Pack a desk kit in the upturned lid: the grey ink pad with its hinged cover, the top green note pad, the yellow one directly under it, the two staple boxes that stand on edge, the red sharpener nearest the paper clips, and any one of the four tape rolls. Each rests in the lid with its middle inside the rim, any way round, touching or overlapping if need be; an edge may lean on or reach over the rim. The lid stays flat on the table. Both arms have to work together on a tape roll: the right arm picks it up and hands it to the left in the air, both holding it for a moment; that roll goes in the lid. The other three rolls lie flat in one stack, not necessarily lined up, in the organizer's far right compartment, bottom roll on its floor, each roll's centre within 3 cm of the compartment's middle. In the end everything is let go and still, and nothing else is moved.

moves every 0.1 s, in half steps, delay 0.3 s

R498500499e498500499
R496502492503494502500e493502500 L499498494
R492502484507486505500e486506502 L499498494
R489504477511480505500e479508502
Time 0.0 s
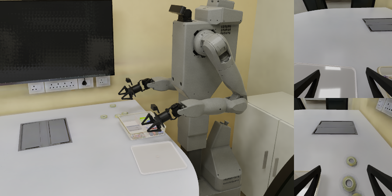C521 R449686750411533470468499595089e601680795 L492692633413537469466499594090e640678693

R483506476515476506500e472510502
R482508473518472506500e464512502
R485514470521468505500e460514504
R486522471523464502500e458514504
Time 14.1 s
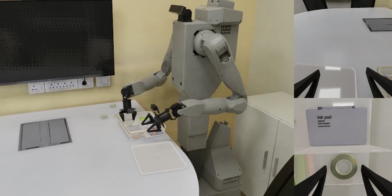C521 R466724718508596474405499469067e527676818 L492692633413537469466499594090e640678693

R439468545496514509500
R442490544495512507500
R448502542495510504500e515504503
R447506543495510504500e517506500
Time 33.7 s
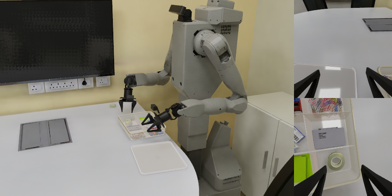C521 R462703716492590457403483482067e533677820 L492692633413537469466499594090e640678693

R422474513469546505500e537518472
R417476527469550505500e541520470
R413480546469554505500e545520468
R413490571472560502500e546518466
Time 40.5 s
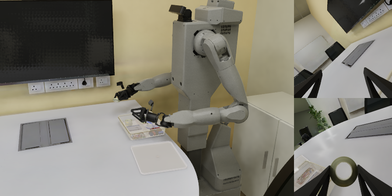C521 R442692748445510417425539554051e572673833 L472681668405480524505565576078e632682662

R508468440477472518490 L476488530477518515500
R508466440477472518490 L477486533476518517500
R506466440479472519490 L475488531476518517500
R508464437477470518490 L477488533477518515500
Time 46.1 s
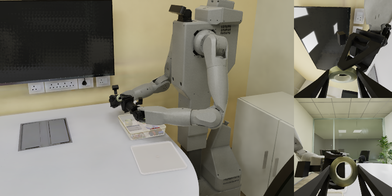C521 R453671703528451417406501467054e531682801 L454672705441478578494597522051e589677629

L501496508
L501496506
L502498504
R492496521 L512504476
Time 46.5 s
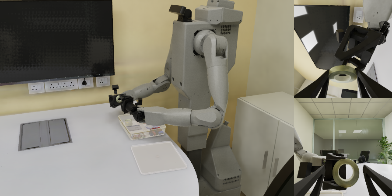C521 R453671704528451418406501467074e531682802 L453672704440479578494597522051e589677628

R483492544502502501500 L519512449
R471500558510514500500 L529522435493500495490
R466514559518522498500 L531530429487498494490
R476532544524526497500e525486572 L541530438481498489490
R482538536526528499500e531486566 L547528448478498487490
R484536533527530500500 L550526450474496484490e550448430
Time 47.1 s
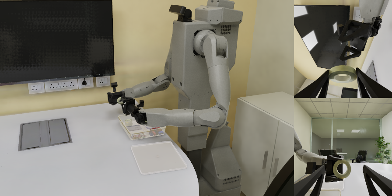C521 R449669711524454415404501473074e531681807 L456674695440481578494598520051e593674624

R481536533526530499500 L549530444470494484490e550444430
R482536532526530499500 L549528441467496484490
R482538532526530499500 L551526445470496484490
R481534533526530499500 L551528448471496482490
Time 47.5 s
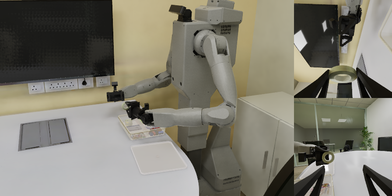C521 R443676718504469405400505494074e537678819 L464679685437499578503600504051e602667613

R480536535527530497500 L551528448471496482490
R481534533526528499500 L551528448470496484490
R481534533526528499500 L550526447472496485490
R480534532526530499500 L551528448472496485490
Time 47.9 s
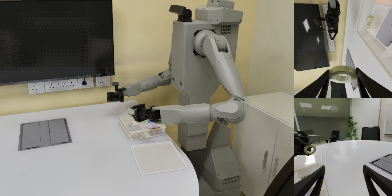C521 R438682724482487403402506518074e544676826 L474685675436523574515597483051e611656601

R481534531524530497500 L550528447470494484490
R492520519514516498500 L551528448470496484490
R501508506506504499500 L550524450471496482490
L550526447471496482490
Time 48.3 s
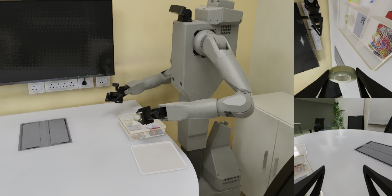C521 R433689731461504408408502539074e549675831 L483691665438544564527589464051e617645593

L549524449470496484490
L549526449470496484490
L549526449470496484490
L549526449472496485490
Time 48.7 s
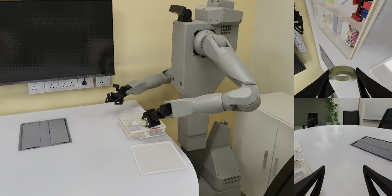C521 R432692733457509410410501544074e551674832 L493696655443564551538576448051e621634587

L549526449470496484490
L553528449471496482490
L549524451472496485490
L549524449470496484490
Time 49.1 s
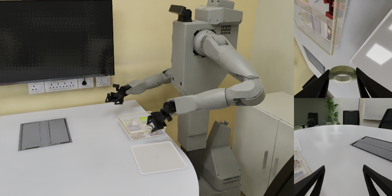C521 R432691733457509410410501543074e551674832 L501701644449579534548559435051e624625584

L550526450470496484490
L548524453473496483490
L549524451473496483490
L548524450472496485490
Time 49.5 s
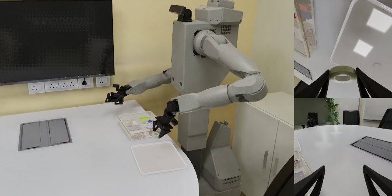C521 R432691733457509410410501543074e551674832 L511706634458590515556538427051e625619582

L548526450470496484490e511504505
L543534457474498484490e510516510
L538540471482498487490
L526532484489498492490
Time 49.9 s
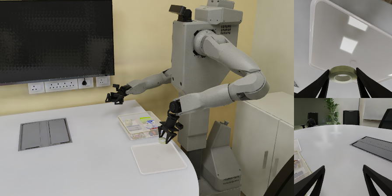C521 R432691733457509410410501543074e551674832 L520711624469595494562515423051e626617581

L513530489493498495490
L503530495
L503532495
L504522498498500499490
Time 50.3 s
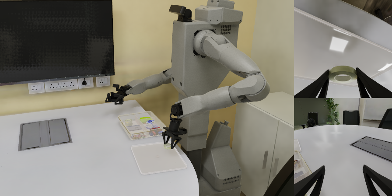C521 R432691733457509410410501543074e551674832 L526716618476595482563501422051e628619582

L504518498
L502516501
L503518500
L503520500
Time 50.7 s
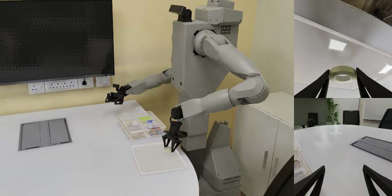C521 R432691733457509410410501543074e551674832 L527721617476595481564500423051e628622584

L502520501
L502518501
L502510501500500500518
L501506498500500500518
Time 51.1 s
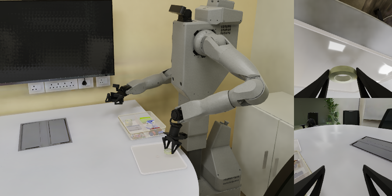C521 R432691733457509410410501543074e551674832 L527724617476595480564500423051e628624585

L500502500501502498514
hold
hold
hold
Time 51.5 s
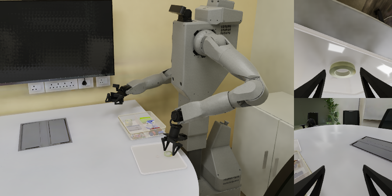C521 R432691733457509410410501543074e551674832 L527725617476595481564500423067e628625585

hold
hold
hold
hold
hold
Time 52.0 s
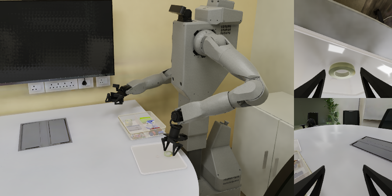C521 R432691733457509410410501543074e551674832 L527725617477595481563500423067e628625585

L493470503
L488438504
L477434525
L469446537495504504500
L470468562500506503495
L476476576503508502495
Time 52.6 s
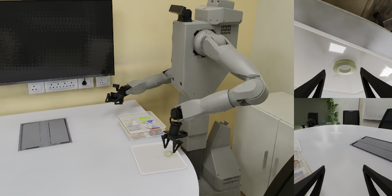C521 R432691733457509410410501543074e551674832 L527720619478596482564500423067e628625585

L475478573502508501500
L469478568500508503500
L466482569500510503500
L467484570502510501500
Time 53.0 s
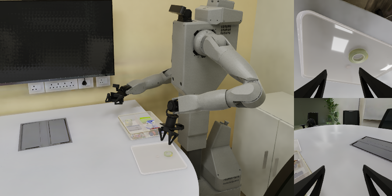C521 R432691733457509410410501543074e551674832 L522713629477596481561499421062e625630587

L469488571502510501500
L467488570502510504500
L469490571500512503492
L470492570500512503492
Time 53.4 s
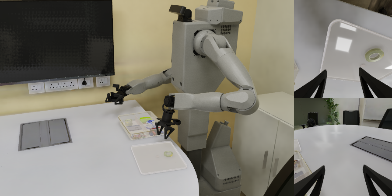C521 R432691733457509410410501543074e551674832 L517711641477596483556499417062e620641592

L467492570500512503500
L469492568500512503500
L469494568500514503500
L470496567500512503500
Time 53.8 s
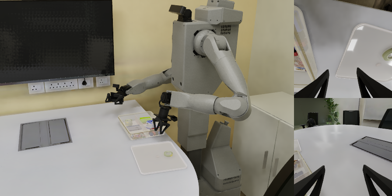C521 R432691733457509410410501543074e551674832 L513710655475596485549499413054e614652599

L469496564500512503493
L470496567502512501493
L470496567500512500500
L470496560499510502500
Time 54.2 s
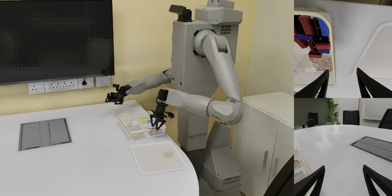C521 R432691733457509410410501543074e551674832 L508710668473595488541500409052e607661606

L477496543500508503500
L484508526
L490522515499504502500
L492526514e485504504
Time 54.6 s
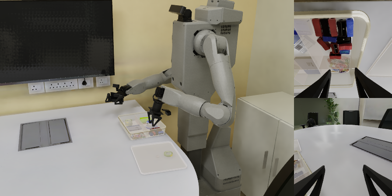C521 R432691733457509410410501543074e551674832 L503709681472596491533501406046e599667613

L495516514e484500501
L492510504
L492510497
L496514495
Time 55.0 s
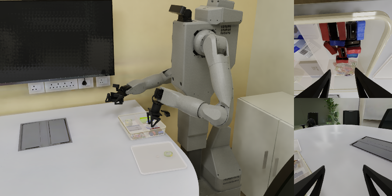C521 R432691733457509410410501543074e551674832 L503714684472596491530500405046e597669616

L498514499
L500516497
L498516499
L501510498
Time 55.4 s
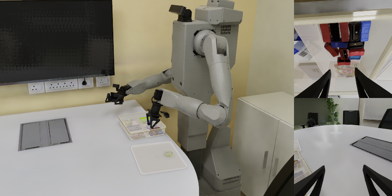C521 R432691733457509410410501543074e551674832 L501716684471595491530500405046e596669616

hold
hold
hold
L495508497
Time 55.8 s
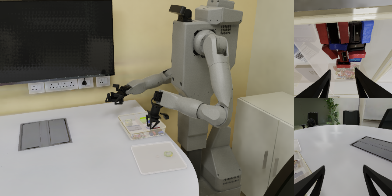C521 R432691733457509410410501543074e551674832 L501718684471595491531500405046e596669616

L489516495497500500500
L489514495
L490512497497500500500
L488508496498502503500
L487510494
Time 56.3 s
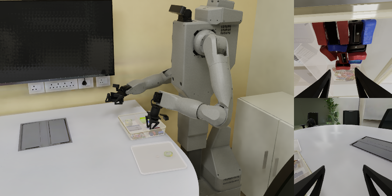C521 R432691733457509410410501543074e551674832 L500720683471595490531499405046e596670616

L493508493
L495508494
L495510497
L495514497
